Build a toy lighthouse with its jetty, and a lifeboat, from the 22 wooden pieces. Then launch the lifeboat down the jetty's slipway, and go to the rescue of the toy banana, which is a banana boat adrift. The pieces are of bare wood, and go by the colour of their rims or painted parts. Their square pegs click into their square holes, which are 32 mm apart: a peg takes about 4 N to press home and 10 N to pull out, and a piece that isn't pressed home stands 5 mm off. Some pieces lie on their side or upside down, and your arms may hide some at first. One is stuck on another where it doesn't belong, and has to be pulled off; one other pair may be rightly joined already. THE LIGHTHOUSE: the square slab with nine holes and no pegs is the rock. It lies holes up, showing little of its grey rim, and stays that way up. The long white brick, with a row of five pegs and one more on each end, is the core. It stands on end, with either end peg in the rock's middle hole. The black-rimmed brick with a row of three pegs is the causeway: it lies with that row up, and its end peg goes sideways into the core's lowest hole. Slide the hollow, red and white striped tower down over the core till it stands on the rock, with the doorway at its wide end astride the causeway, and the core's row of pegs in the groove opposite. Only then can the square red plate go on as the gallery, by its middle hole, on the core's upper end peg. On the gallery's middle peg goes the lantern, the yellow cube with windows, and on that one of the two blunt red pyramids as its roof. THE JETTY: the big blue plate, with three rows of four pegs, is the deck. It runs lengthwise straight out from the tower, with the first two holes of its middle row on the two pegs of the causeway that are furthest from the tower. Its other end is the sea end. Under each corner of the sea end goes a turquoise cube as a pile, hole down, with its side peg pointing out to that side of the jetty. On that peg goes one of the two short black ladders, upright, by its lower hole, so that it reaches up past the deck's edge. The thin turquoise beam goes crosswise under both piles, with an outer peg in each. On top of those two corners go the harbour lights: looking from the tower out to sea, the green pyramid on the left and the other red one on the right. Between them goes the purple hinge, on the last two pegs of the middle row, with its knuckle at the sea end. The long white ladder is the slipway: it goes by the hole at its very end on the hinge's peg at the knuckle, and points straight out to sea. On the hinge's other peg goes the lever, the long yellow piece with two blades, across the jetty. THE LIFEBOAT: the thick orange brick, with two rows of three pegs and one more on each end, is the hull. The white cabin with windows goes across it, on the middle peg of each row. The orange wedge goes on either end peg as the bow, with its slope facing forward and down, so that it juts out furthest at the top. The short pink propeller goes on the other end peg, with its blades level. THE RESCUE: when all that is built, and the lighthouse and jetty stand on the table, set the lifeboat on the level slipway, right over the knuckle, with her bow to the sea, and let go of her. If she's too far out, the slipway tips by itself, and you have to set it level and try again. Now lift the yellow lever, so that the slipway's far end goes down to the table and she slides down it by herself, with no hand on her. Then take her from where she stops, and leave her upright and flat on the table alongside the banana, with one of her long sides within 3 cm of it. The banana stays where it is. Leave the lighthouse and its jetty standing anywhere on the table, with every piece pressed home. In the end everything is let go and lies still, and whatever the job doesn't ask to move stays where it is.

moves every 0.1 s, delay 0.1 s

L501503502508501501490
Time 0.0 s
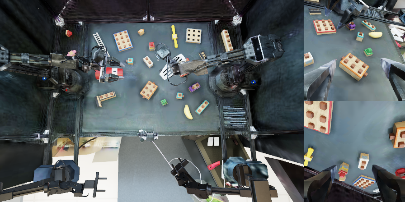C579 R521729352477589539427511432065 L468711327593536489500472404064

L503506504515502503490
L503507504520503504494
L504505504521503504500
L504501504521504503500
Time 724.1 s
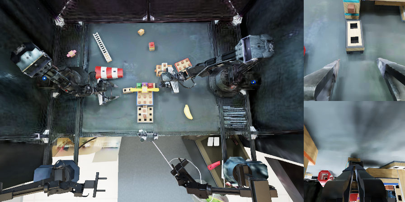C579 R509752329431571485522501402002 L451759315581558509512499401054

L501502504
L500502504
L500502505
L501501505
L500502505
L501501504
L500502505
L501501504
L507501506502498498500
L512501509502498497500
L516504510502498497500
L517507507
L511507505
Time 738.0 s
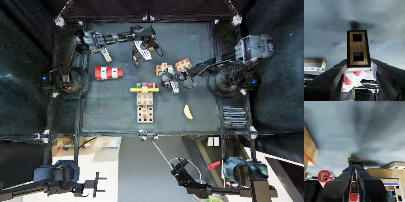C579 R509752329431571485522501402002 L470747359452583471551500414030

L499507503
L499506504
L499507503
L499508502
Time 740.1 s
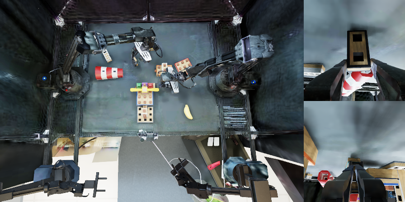C579 R509752329431571485522501402002 L470750359452583472551500414035

L499505504500499500513
L499500503
L499499503
L499499503
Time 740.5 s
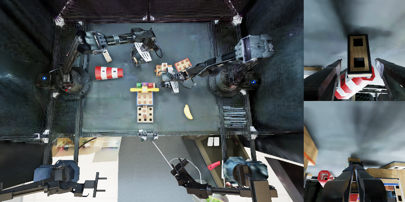C579 R509752329431571485522501402002 L470752359452583472551500414048

L499499502
L507486506499500498500
L514473509499499497500
L516467510505498493500
L513467507511498490500
L508472506515497486500
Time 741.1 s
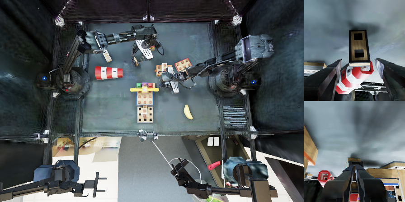C579 R509752329431571485522501402002 L474746362455585474552502415048

L503474503516498484500
L500479501516498483500
L499482502516499483500
L498484502516499483500
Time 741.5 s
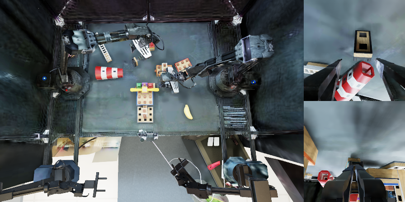C579 R509752329431571485522501402002 L474742363471595490556509417048

L497486501515500483500
L496489501514500481500
L496491499513501481500
L495494498512502480500
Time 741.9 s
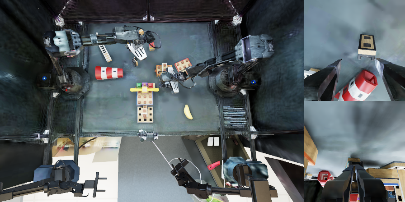C579 R509752329431571485522501402002 L473741364489599507558512420048

L495498496511503480500
L495499494510504479500
L494502492509505479500
L492503487507506479506
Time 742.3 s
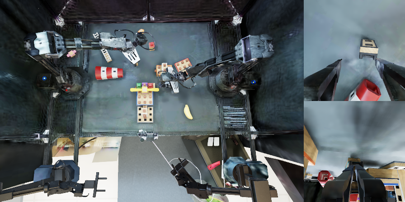C579 R509752329431571485522501402002 L470743363512597519558509419048

L492503485505507480506
L495501489503506486500
L500503493502504491500
L501508496501503494500
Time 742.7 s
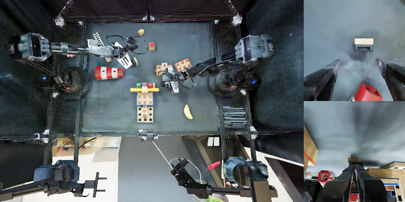C579 R509752329431571485522501402002 L468745360530593522554503416054

L503509496501503495500
L503508496501502496500
L503507496500502497500
L502508496500503497500
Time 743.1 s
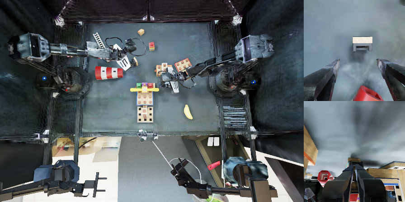C579 R509752329431571485522501402002 L468748359534591522553501415054

L502509496500503497500
L502508496500502497500
L501506498
L501504498
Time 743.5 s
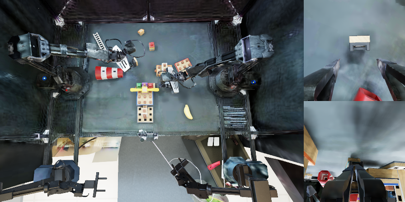C579 R509752329431571485522501402002 L469750358538590522551499414054

L501503499
L501503498
L502502499
L502502498
L502501499
L502502499
L501503499
L502502499
L502503499
L501502499
L503502499
L502503498
L501503499
L502501499
L502502499
L501503499
L502503498
L502503498
L501503499
L502502499
L501503498
L502502498
L501503499
L501503499
R501501501 L502502499
L502502499
L508511501
L512518503500501499500
L514519505
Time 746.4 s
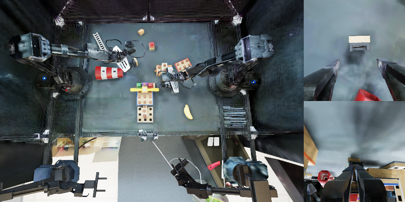C579 R509752329431571485522501402002 L470753358537590521551499414054

L514515505
L511513507
L510510507
L510508506
